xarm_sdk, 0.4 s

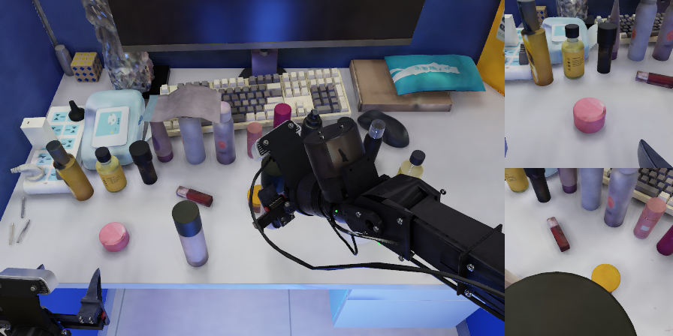R 369 -16 181, 55 52 -65, 69 -73 0, 42. L 240 295 114, 97 -3 -23, -3 -100 1, 88. Camera 5 -2 710, 60 3 -80, 4 -100 -1
right.set_servo_cartesian([369.2, -16.0, 181.2, -179.9, -49.3, 43.3])
right.set_gripper_position(408)
left.set_servo_cartesian([240.4, 294.9, 113.8, 176.5, -76.9, 1.8])
left.set_gripper_position(850)

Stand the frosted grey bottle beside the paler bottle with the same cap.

right.set_servo_cartesian([337.6, 35.3, 150.1, -179.9, -48.3, 47.4])
right.set_gripper_position(0)
